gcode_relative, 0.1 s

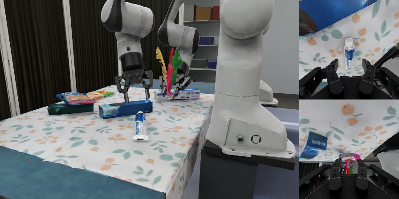R 256 61 87, -3 83 -56, -100 -2 2, 35. L 323 210 92, -34 35 -87, -89 -43 17, 60. Camera -31 873 282, 41 -88 -25, -91 -42 -1

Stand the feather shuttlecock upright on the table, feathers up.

T1 G91 G1 X-0.7 Y1.0 Z-5.8 A0.0 B-0.1 C-0.2 S0.2
T2 G91 G1 X0.0 Y0.0 Z0.0 A0.0 B0.0 C0.0 S60.0
